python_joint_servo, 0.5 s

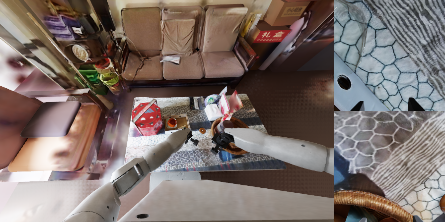R joints -40 -64 90 105 36 -4 56, 350 -301 212, -2 -3 -100, 67 74 -4, 32. L joints 17 13 -59 -77 -64 18 65, 425 -84 136, 14 -10 -98, -81 55 -18, 32. Torso joints -313. Base. Camera 158 59 1035, 52 1 -86, -1 -100 -2
right.servo_j([-0.693, -1.119, 1.563, 1.825, 0.620, -0.072, 0.982])
right.gripper.move(0.032)
left.servo_j([0.288, 0.218, -1.035, -1.339, -1.126, 0.308, 1.129])
left.gripper.move(0.032)
torso.move(-0.313)
base.move(0.000, 0.000, 0.000)

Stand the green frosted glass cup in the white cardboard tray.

right.servo_j([-0.676, -1.164, 1.563, 1.841, 0.628, -0.056, 0.927])
right.gripper.move(0.034)
left.servo_j([0.304, 0.181, -1.059, -1.281, -1.134, 0.272, 1.095])
